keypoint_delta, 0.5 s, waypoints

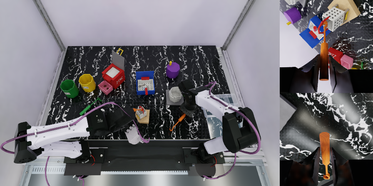R 240 908 390, 16 98 15, 70 0 -71, 16. L -50 771 347, 48 75 46, -65 65 -39, 16. Camera 952, -1 86 51, 100 1 0

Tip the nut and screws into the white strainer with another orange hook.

R501500501509501487488501509 L500495502512487506491507494
